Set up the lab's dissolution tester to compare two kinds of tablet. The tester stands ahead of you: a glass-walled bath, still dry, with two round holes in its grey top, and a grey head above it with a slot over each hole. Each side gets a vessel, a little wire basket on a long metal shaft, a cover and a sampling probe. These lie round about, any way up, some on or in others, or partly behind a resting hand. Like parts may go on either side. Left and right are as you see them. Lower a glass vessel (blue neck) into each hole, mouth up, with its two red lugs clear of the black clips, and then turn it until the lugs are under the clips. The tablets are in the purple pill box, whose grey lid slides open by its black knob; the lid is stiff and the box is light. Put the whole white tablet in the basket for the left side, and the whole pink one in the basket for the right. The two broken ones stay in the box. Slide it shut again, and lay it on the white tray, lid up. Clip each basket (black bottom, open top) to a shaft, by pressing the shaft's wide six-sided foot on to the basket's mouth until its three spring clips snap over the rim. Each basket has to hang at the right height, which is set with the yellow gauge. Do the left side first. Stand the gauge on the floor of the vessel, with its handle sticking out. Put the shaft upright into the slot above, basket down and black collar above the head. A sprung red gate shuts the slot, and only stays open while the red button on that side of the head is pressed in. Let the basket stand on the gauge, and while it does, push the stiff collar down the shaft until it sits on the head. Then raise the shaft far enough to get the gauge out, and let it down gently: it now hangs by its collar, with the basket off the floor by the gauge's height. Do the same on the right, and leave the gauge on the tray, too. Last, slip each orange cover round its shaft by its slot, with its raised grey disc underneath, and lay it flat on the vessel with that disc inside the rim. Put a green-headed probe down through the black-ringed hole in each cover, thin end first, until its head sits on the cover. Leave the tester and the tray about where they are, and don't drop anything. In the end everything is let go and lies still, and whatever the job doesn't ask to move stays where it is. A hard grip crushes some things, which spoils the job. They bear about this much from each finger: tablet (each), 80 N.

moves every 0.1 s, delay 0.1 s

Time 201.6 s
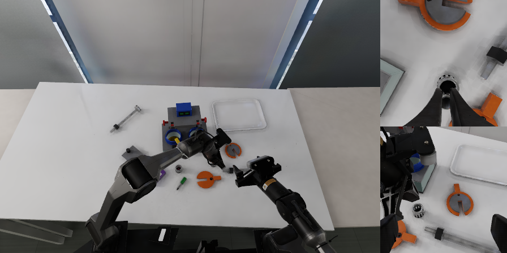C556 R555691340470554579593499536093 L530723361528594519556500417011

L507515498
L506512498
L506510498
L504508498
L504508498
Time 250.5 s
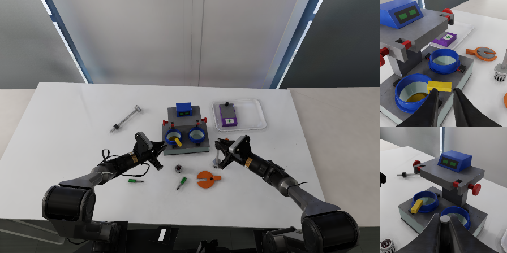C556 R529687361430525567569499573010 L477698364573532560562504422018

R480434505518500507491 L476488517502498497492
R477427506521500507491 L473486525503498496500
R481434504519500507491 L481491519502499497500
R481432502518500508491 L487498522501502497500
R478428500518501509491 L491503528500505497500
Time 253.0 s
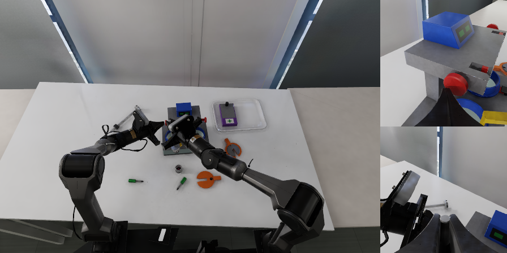C556 R483670371438526574576498565010 L475699390578525557558500419000

R505462517508508508491 L502499499
R506459517508507509491
R507456518508506509491
R507454519509506509491
R507455518509506509491
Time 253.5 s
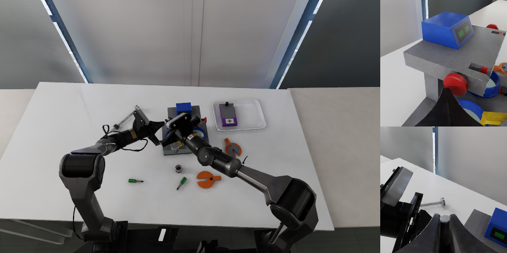C556 R482672375440528575578499562010 L476699390579525557558500419000

R506457517508505508491
R505457517508505508491
R506456514508504508491
R506456511509504508491
R507456508509504508491
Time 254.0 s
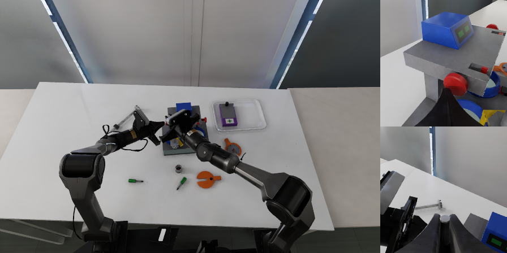C556 R482672378441528576579500561010 L476699390579525557558500419000

R506456508509504508491
R507456508509504508491
R507456508509504508491
R507461507508504507491
R507467505507504506491
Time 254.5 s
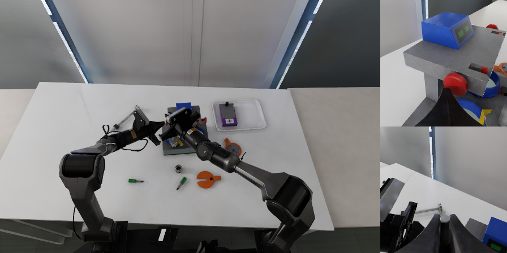C556 R482668379441524577580501561010 L476699390579525557558500419000

R506476504505503503491
R503491501
R499502499
R498506498
R498506498
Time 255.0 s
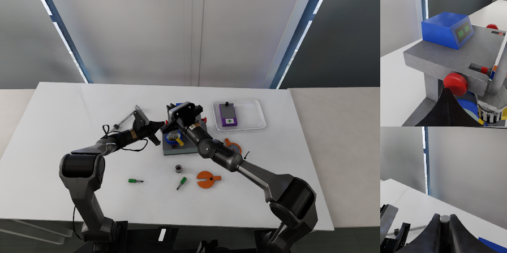C556 R484660381443517581582500558010 L476699390579525557558500419000

R497505498
R497505498
R498505498
R498503498
R498503499
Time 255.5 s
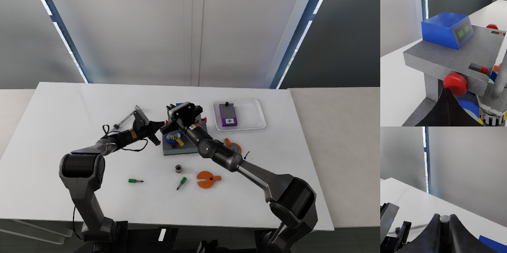C556 R484661381443518580581500558010 L476699390579525557558500419000

R499503499
R499502499
R499502501501500501491 L502500500
R500503502 L503500500
R500503502 L502500500
R501501503
R502500506
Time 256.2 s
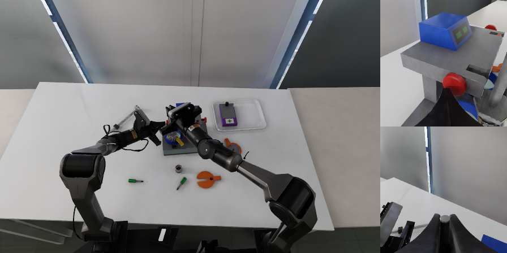C556 R483662380442518579581501559010 L476698389579525556558500419000

R502499508
R502498511
R501496512
R501494513
R501495512
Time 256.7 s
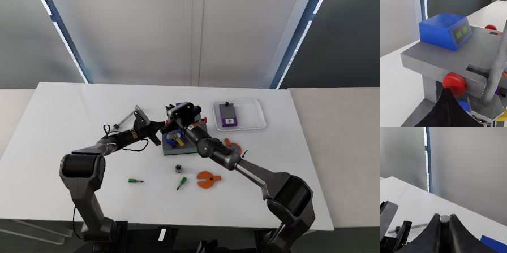C556 R483663383442518579581501559010 L476698389579525556558500419000

R501496512
R501496512
R501495511
R501494508
R502494505
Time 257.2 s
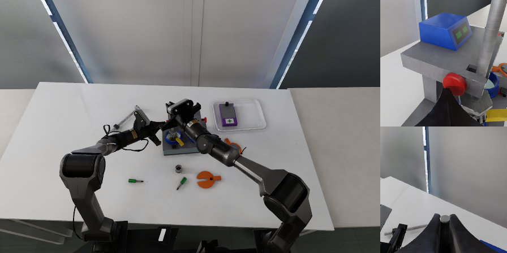C556 R483663386442519580581500559010 L476698389579525556558500419000

R502495503
R502495503
R502495503
R502495503
R501496502
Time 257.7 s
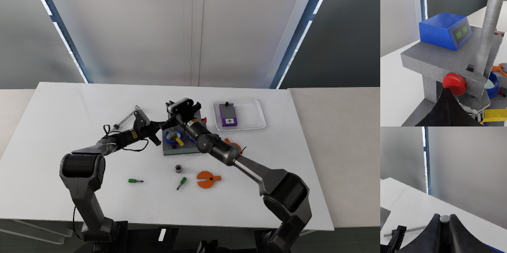C556 R483662386442518580581500559010 L476698389579525556558500419000

R501498501
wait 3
R500500502
R501500504
R501500503
hold
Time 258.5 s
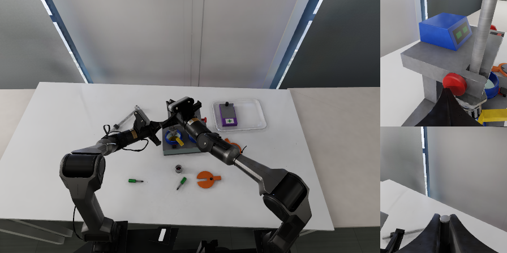C556 R484662387443517580581501558010 L476698389579525556558500419000

hold
hold
hold
R499501500500499500507 L493500500500500500507
L485500499
R500508500 L479500498
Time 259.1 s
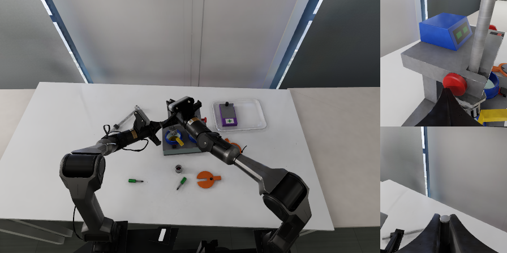C556 R484662387442517580581500558010 L476698390579525556558500419000

R499516500 L477501497
R499522500 L478501495
R500526500 L478502495
R500526500 L482503496
R500524499 L488504497
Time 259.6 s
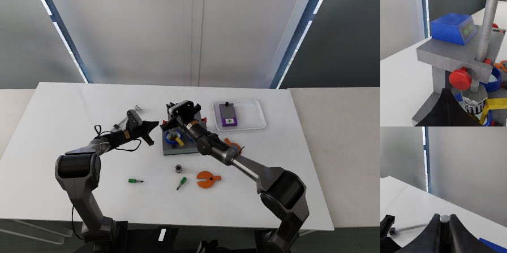C556 R483668388442518579581500559010 L469697389579524556558502418000

R500523499 L493505498
R500522498 L494504498
R499519498 L494504499
R499516498 L494505499
R499513498 L495504499
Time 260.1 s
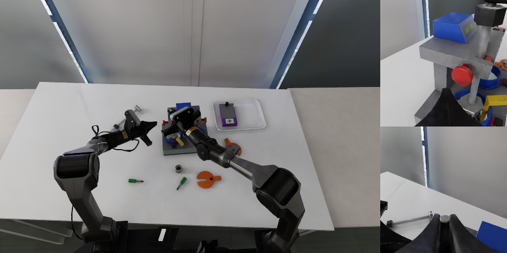C556 R483677388443518580581501558010 L468697389579524556557502418000

R499511498 L497503499
R499508498 L499503499
R499508498 L500502499
R499508498500500500514
R500508498500500500505
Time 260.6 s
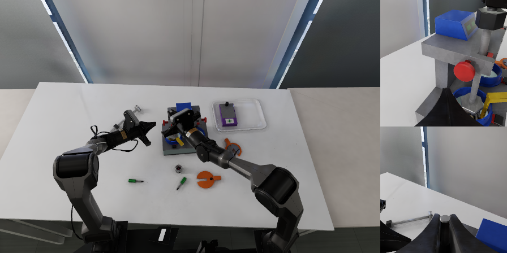C556 R483678388443516580581501558015 L467698389579525556558501418000

R500508497
R499508497
R499506498
R499503498
hold
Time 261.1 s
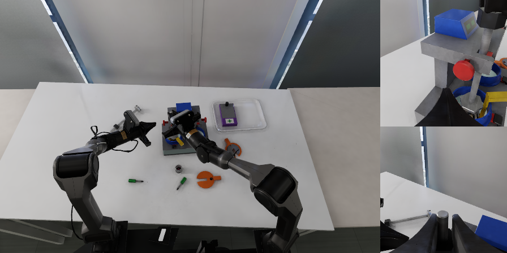C556 R484680388443516580582501558015 L467698388579525556558500418000

R499505499
R500510499
R499514499
R499518499
R499521500
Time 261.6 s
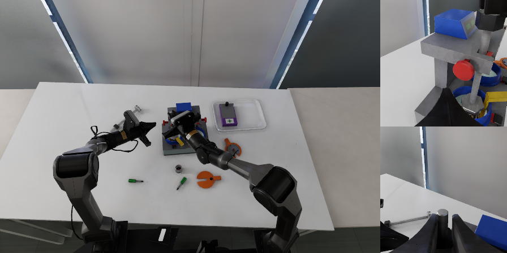C556 R484681388443514581582501558015 L467698388579525556558500418000

R499521500
R500525499498499498500
R500527499497499497500
R500528499496499496500
R500530499495499495500
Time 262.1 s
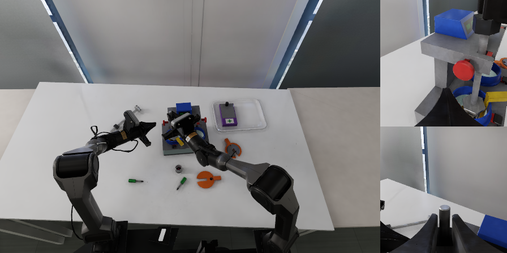C556 R483681388442509581581501558015 L467698388579525556558500418000

R500532499494500495500
R501532499494500495500
R501533499494500495500
R501534499494500495500
R501532499494500495500
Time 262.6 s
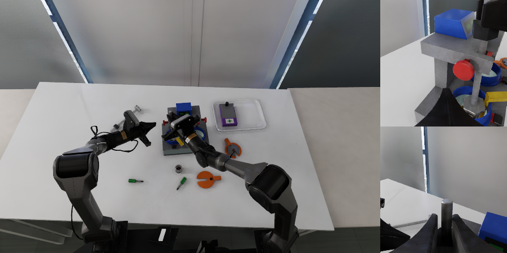C556 R483683388442509581581501558015 L467698388579525556558500418000

R501530499494500495500
R501528499494500495500
R501526499494499495500
R501526499494499495500
R502526499494500495500
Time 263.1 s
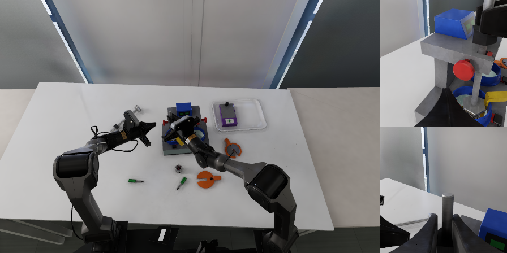C556 R483685388442509581581501558015 L467698388579525556558500418000

R502524499494500495500
R501518500496500496500
R501510500497500498500
R501507501
R501507501
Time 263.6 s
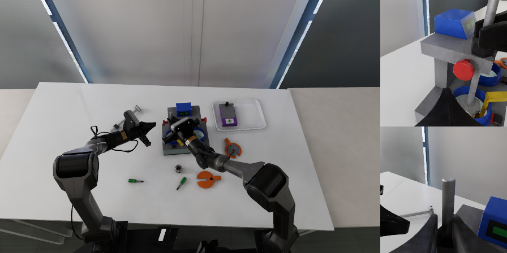C556 R483688387442513580581501559015 L467698388579525556558500418000

R501506501
R501506500
R501506500
R501505501
R501505501
R501505500
R501505500
R501505500
R501505500
R501505500
R501498500
R502491501
R502485501
R502480500
R501480500502501500515
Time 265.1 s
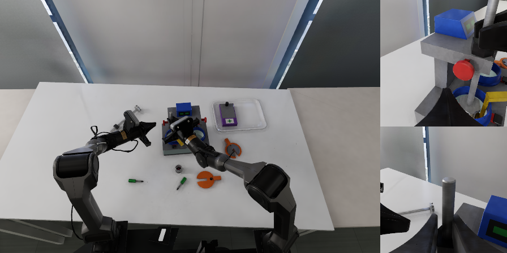C556 R483689387442517579581501559015 L467698388579525556558500418000

R501480501503501501515
R501480501504501503508
R500479501504501504500
R500479501504501505500
R500478501504501505500
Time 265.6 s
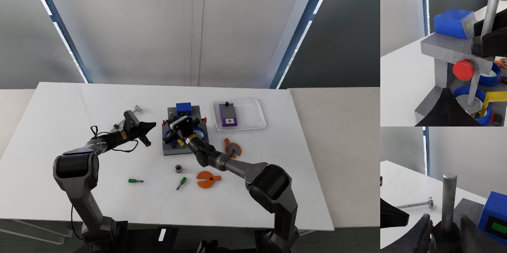C556 R483690387442520579581499559029 L467698388579525556558500418000

R505476494504500504500 L500491488499496499514
R509474487504500504500 L501482476498492498510
R513472482504500504500 L501474469499489498505
R508471487505500505500 L499478480500491498500
R508476487505500504500 L510477492501494498509
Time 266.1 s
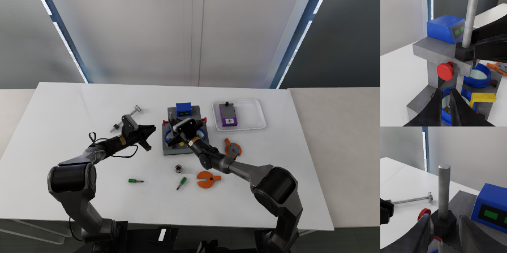C556 R487689383443523579581500559029 L467694381576524561563498422011

R509483485505500504500 L520474500502497498509
R512487482504500503500 L528469503503498498505
R508483488505500504500 L520475504503498499500
R508488488505500505500 L518480510503498499505
R510496485505500504500 L520484515503499499505
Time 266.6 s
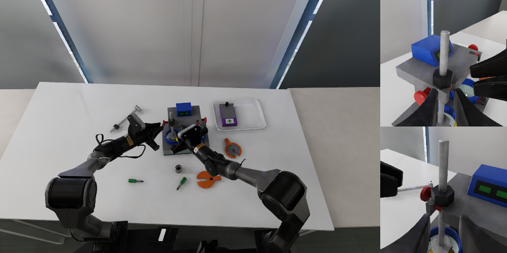C556 R492693377443527578581500559029 L475686379575522562564498423020

R512502482504500504500 L521485518504499499500
R513504479504499503500 L515489514
R513503479504499503500 L506494510
R511500480505498503500 L501497507
R506492486506498504500 L499497506
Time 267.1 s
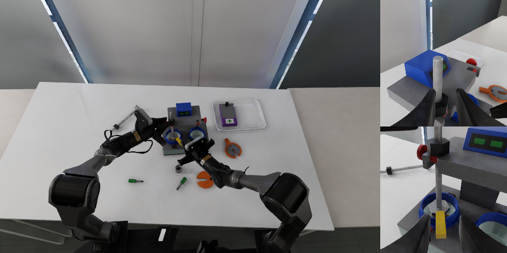C556 R499705369446534577582501558029 L481683382576519562564498423023

R504488488506498505500 L498497506
R502486489506498505500 L499496505
R502486490506498505500 L499497504
R501485491507497504500 L499498502
R500483493507498505500 L500499501
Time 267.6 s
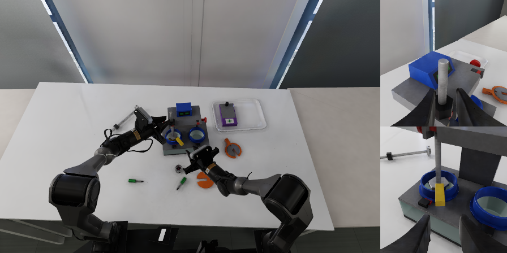C556 R504711363446537576581501558029 L481682383575519564565500424023

R498482495507498505500
R497481496507498505500
R497481497507498505500
R497481496506498505500
R496481497506498506500
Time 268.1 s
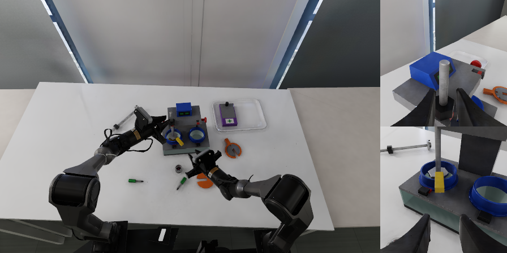C556 R506713360446538575581500558029 L481682384575519564565500424023

R495479498507498506500
R493478500507498506500
R492477501508498505500
R492477502507498505500
R492477502507498505500
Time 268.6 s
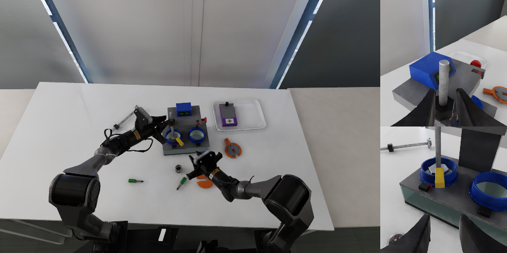C556 R507714359446538575581501558029 L481682384575519564565500424023

R493477502507498506500
R493480502507498505500
R495486501505499503500
R497493501
R499497501
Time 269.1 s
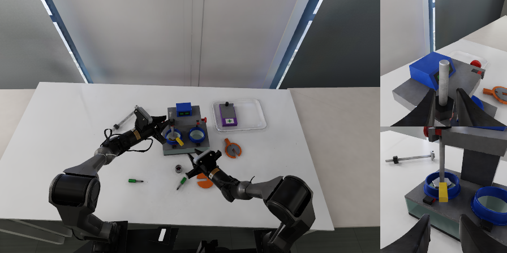C556 R505709359443532576580501560029 L481682384575519564565500424023

R500498502
R500499502
hold
hold
hold
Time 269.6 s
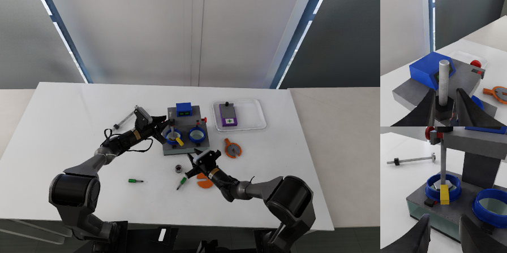C556 R505708359443531576580501560029 L481682384575519564565500424023

hold
R493507511 L503501502
R484513522 L507502505
R482517526 L507502507
R483519526 L507503508
R483519526 L508503508
R489515517 L508503508
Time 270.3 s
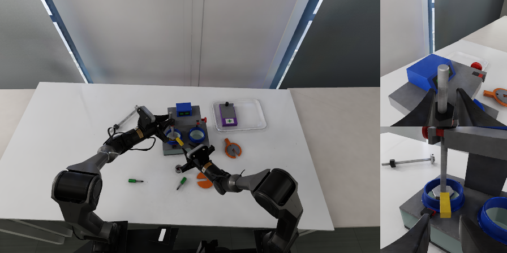C556 R498712368443530576580500560029 L484683385575519564565500424023

R495510509 L507502507
R500508502 L503501505
R501506501 L501501502
R502507501 L500501501500500501495
R502507501 L500501500500500501495
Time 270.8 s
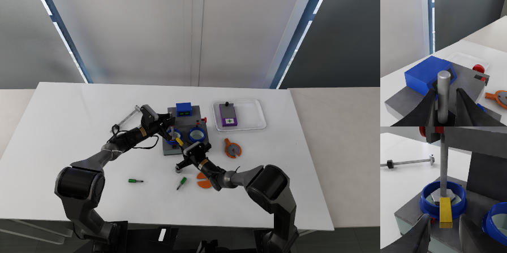C556 R496714371443530576580500560029 L486683387575519564565500424022

R501506500 L500501500499500501495
R501503500 L500501500499500500495
R500502500
hold
hold
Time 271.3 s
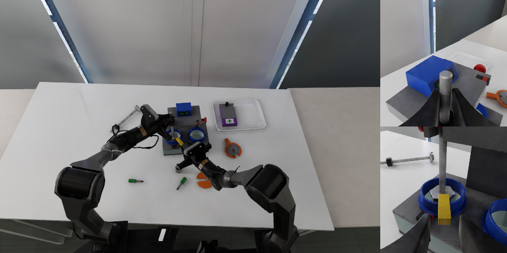C556 R496715371443531576580500560029 L486683388574519564565500424015

hold
hold
L500500500500500500495
L500500500500500500495
L500500500500500500495
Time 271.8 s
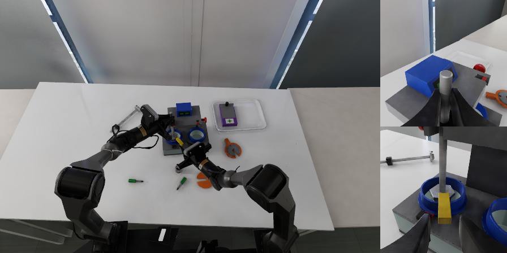C556 R496715371443531576580500560029 L486683388574519564565500424012

L500500500500500500495
L500500500500500500495
L500500500500500500495
L500500500500500500495
L500500500500500500507
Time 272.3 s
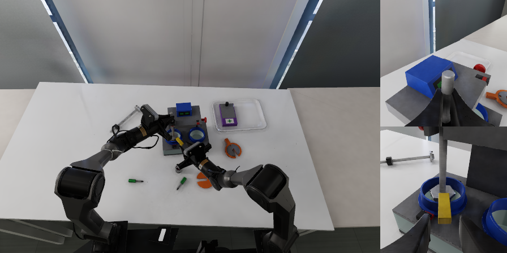C556 R496715371443531576580500560029 L486683388574519564565500424009

hold
L500496499
L500492499
L499487499
L499483499
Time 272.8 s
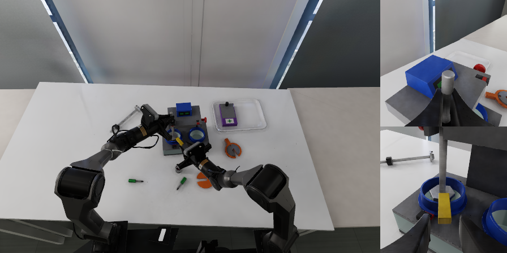C556 R496715371443531576580500560029 L486683388574520564565499424010

L499477499
L500472498
L500468497503501499500
L500468497503500498500
L500469497503500498500
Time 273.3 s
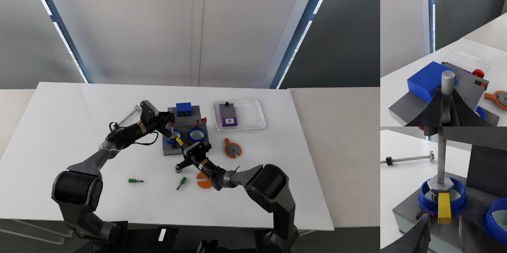C556 R496715371443531576580500560029 L486679388574522563565499424010

L500470498
L500475498
L499477498
L499477498
L499477498
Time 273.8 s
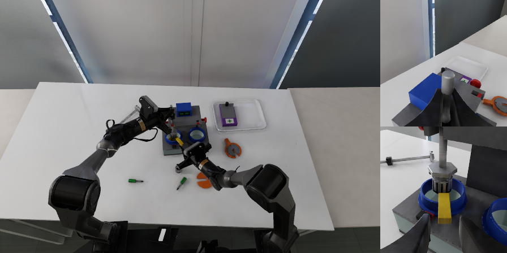C556 R496715371443531576580500560029 L486672388574522563565500424010

L499480498
L499481498
L499480498
L499478498
L499478498
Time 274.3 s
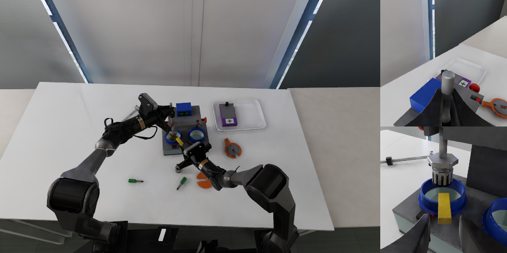C556 R496715371443531576580500560029 L486669388574522563565500424010

L499480498
L499484498
L499486498
L498486498
L499486498
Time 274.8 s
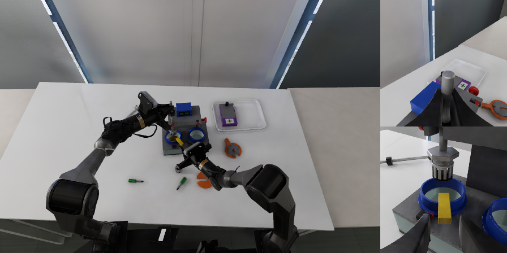C556 R496715371443531576580500560029 L486667388574522563565500424010

L499486498
L499489498
L499493499
L500497500
hold
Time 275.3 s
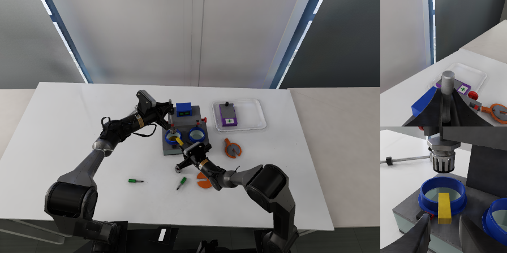C556 R496715371443531576580500560029 L486664387574520564565500424010

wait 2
R497501504
R494503508499499501500
R493503510
R495503508
R496502506
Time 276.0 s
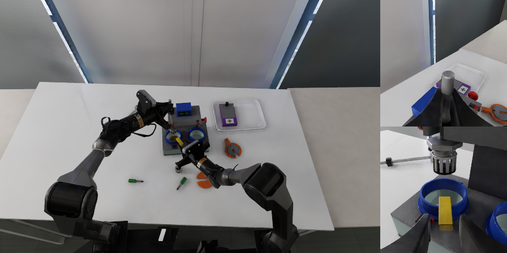C556 R494716373442531575580501561029 L486664387574520564565500424010

R496502506
R497502506500499500500
R497502506
R496502506
R497501504
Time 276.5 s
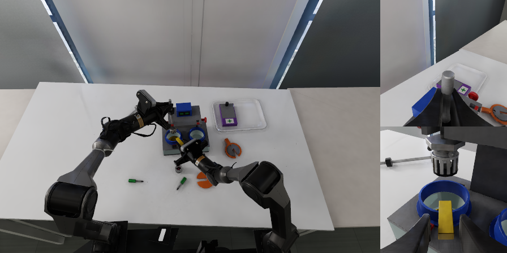C556 R492717376441531575579501561029 L486664387574519564565501424010

R499501503
R500501502
R500500502500500500494
R500500502500500500494
R501500501500500500492
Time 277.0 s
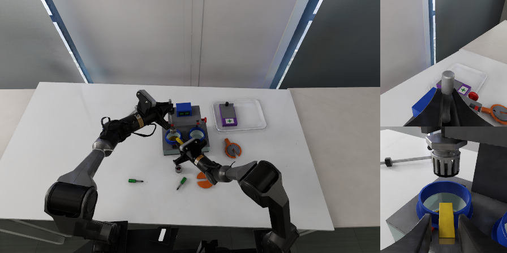C556 R492718376441531575579501561026 L486664387574519564565501424010

R501500501500500500495
R501500500500500500484
R500500500500500500486
R500500500500500500493
R500500500500500500493
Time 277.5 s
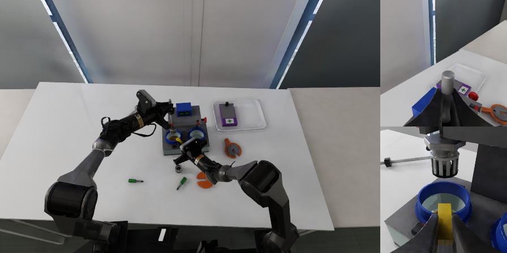C556 R492718377441531575579501561014 L486664387574519564565501424010

R500500500500500500493
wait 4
R500495499
R499491499
R499485499
R499479500
R500474500
R500470500
R500469500
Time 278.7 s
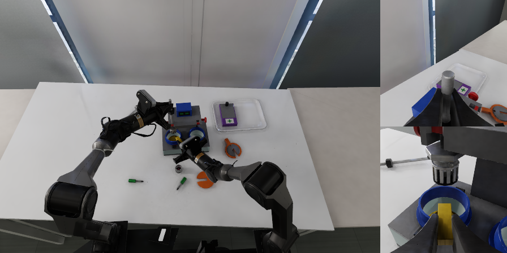C556 R492714376441533574579502562014 L486664387574519564565501424010

R500469500
R500469500
R500469500503501501490
R500471500503501502490
R499473500503501502490
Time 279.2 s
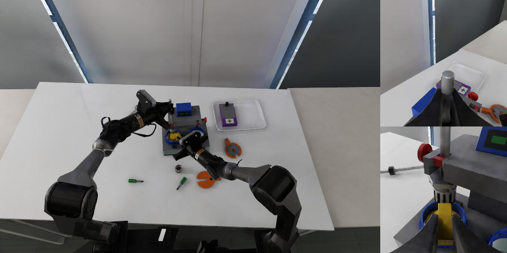C556 R492706376442534574579501562014 L486664387575519564565500424010

R498478500
R498483500
R498485500
R499486500502500502490
R503486497502500502490
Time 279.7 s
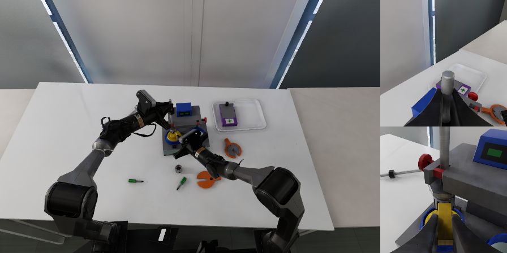C556 R492704376442534574579501561014 L486664387575519564565500424010

R507487494502500502490
R511490492
R513495491
R515495492
R515492494503500502490
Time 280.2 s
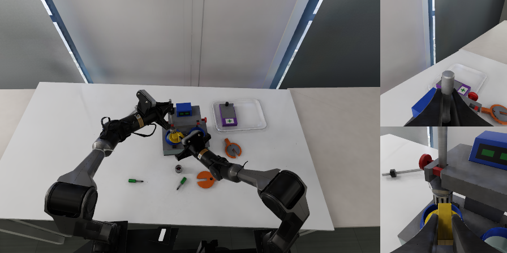C556 R495702373442534574579501561014 L486664387575519564565500424010

R519490497503500502490
R522489500503500502490
R525488503504501500490
R526487505505503498490
R527486507509505493490 L500509500
